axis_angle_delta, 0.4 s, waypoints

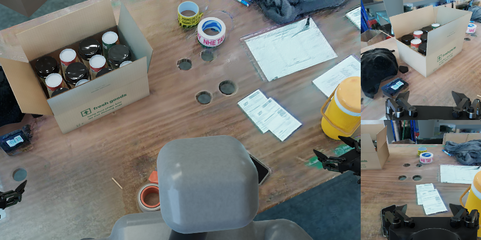R 305 -449 250, 77 32 -56, 39 -92 1, 89. L 298 454 241, 76 -30 -58, -38 -93 -1, 89. Camera -215 30 1461, 47 -5 -88, -10 -99 0

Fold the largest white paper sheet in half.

right position: 3.3 0.9 0.5; rotation: 0.33 -0.68 -0.65 0.1; gripper: 8.0
